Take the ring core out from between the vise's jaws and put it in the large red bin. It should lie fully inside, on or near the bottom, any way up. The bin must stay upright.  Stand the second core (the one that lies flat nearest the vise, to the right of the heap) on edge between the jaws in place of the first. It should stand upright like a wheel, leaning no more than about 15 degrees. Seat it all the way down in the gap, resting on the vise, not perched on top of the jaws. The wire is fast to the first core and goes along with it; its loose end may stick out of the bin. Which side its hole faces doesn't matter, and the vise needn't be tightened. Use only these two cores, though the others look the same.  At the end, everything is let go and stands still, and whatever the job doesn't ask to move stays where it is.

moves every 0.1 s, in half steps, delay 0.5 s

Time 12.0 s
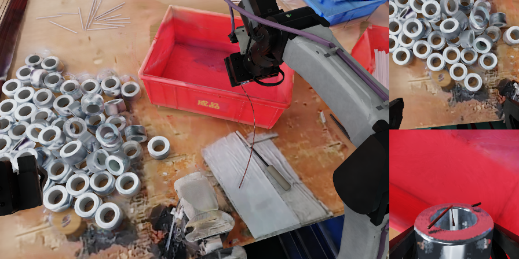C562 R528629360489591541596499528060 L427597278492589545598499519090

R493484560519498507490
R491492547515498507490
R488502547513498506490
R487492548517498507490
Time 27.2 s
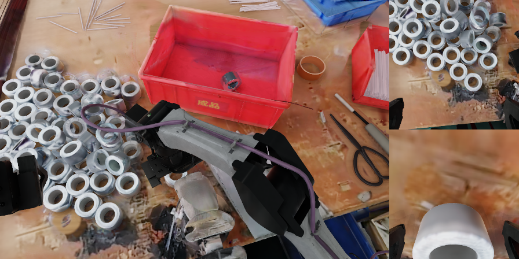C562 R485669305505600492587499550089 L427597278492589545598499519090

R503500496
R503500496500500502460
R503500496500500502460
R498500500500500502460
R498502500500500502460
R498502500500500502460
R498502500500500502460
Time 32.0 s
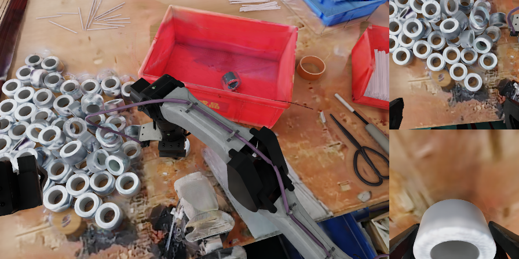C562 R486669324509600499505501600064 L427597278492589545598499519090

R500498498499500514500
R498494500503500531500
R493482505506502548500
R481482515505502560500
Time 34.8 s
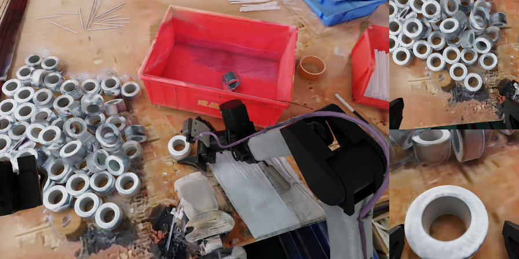C562 R487669325410544507508500600089 L427597278492589545598499519090

hold
hold
R500502500500500498460
R500502500500500498460
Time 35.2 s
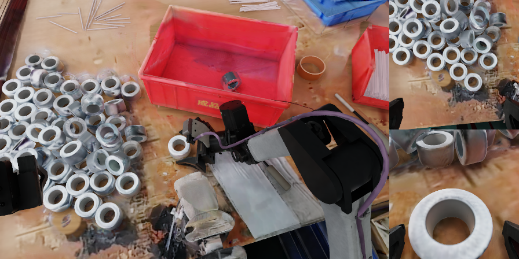C562 R487669325409542505506501600089 L427597278492589545598499519090

R500502500500500500460
R502502502500500498460
R500502502500500498460
R500502502500500498460
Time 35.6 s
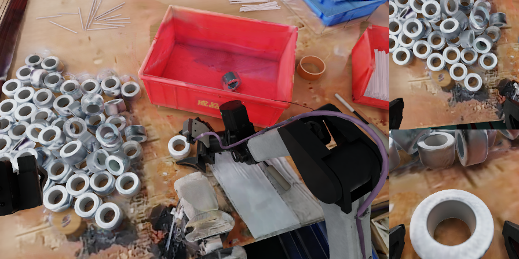C562 R486669325409541505506501600070 L427597278492589545598499519090

R502474500496504497490
R502444498495506495490
R504414491487514483490
R504386487482524476490
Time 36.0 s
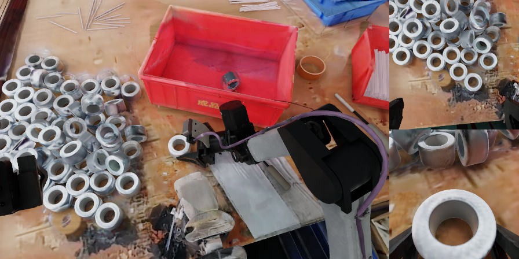C562 R486669324409541505506501600060 L427597278492589545598499519090

R501364482482528474490
R498352479486530475490
R503362474484532475490
R505374474482536474490
R510384469484538475490
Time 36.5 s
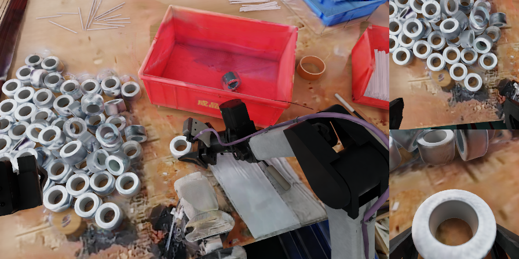C562 R489666322414551505513510599060 L427597278492589545598499519090

R512390466484538475490
R514396458486538475490
R514400454488538476490
R517406450488540477490
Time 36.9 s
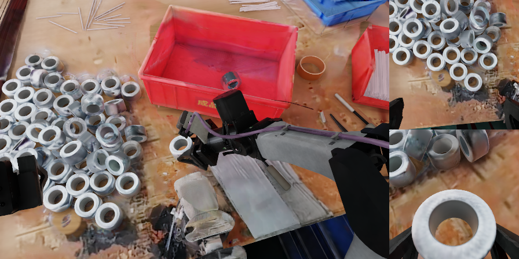C562 R490653316426567509528519594060 L427597278492589545598499519090

R520412447488540477490
R520416445488542477490
R520418443488542476490
R521418441490542478490
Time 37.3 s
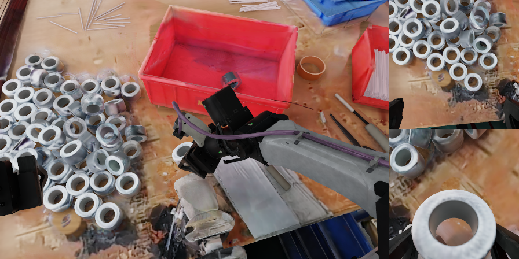C562 R493646306443582508547524585060 L427597278492589545598499519090

R525420438490542478490
R530422436488542476490
R530426432488544476490
R531432428486544475490
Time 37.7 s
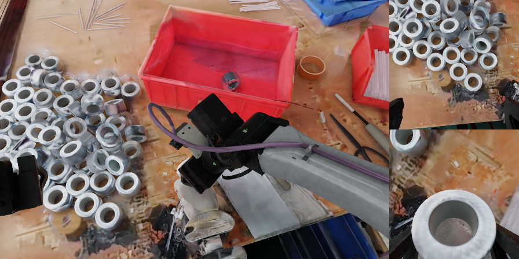C562 R497642294462592505565523573060 L427597278492589545598499519090

R536444423485544473490
R538456426485540473490
R536464433488536476490
R533472443490532478490
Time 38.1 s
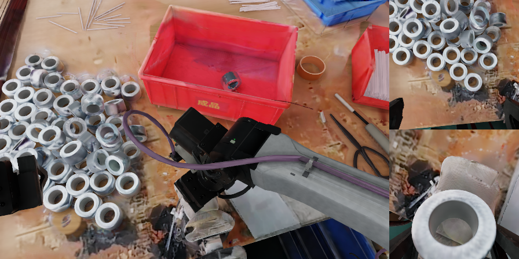C562 R500638283479598499579518559060 L427597278492589545598499519090

R525474464497524485490
R519476471498520489490
R517478475497518491490
R517480475497514491490
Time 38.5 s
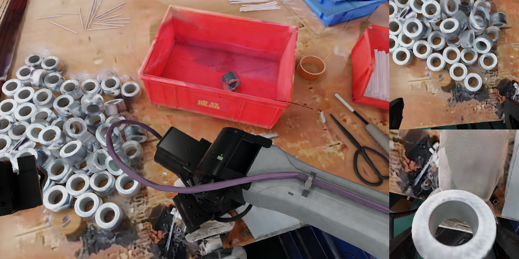C562 R503635270492599491590511543060 L427597278492589545598499519090

R517480475497512491490
R517482475496510491490
R517484475496510491490
R519484473496510491490
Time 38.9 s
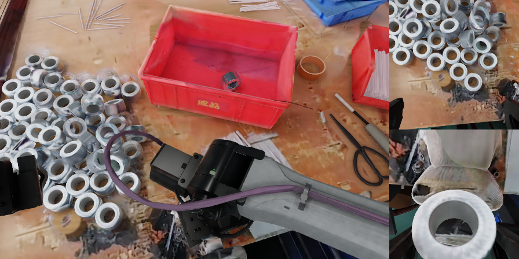C562 R505635265499599488594505533060 L427597278492589545598499519090

R519484473496508491490
R518484477495506493490
R517484483497504493490
R519484487499504494490
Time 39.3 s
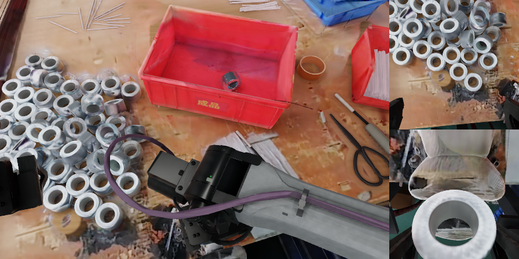C562 R506635263501599486596503529060 L427597278492589545598499519090

R518484489
R516484489
R516484489
R516484493
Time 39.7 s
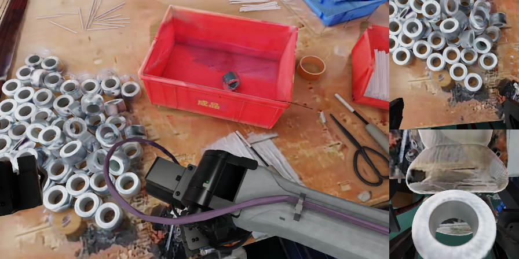C562 R506635261503599484597502526060 L427597278492589545598499519090

R511486496
R506486501
R502488502
R497488504
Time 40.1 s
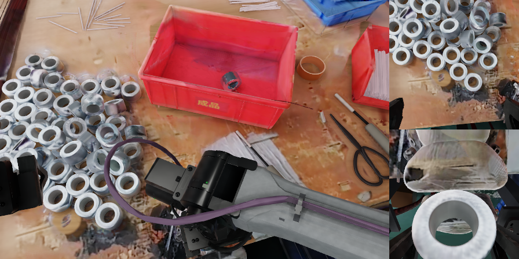C562 R507635260504598483597500525060 L427597278492589545598499519090

R497490504
R495494503
R495498503
R498500502
